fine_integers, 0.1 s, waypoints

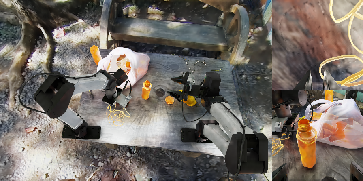R 210 -148 163, 34 91 -22, 94 -35 -2, 76. L 179 155 20, 0 0 -100, -91 41 0, 16. Camera -189 11 878, 46 2 -89, 3 -100 -1
21005,-14769,16332,-16649,-11334,-13087,7568,17868,15496,2023,17108,-26349,49,1649

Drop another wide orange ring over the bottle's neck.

20982,-14739,16299,-16670,-11321,-13143,7516,17701,15781,1066,16994,-26372,-359,1756
